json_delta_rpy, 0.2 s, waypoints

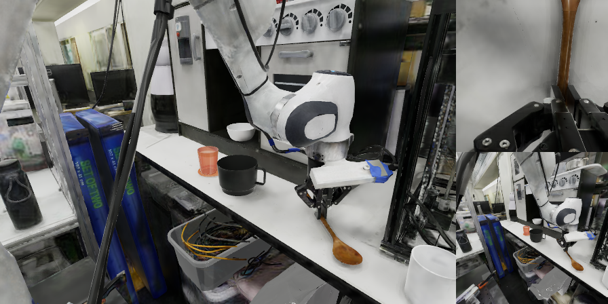R 608 -131 17, 11 3 -99, -71 71 -6, 10. Camera 56 -342 400, 68 64 -36, 68 -74 -4

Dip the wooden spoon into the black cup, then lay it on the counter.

{"arm": {"position": {"x": -20.8, "y": 18.8, "z": 60.5}, "rotation": {"roll": -0.5, "pitch": 0.3, "yaw": 0.1}, "grip": 0.00}}
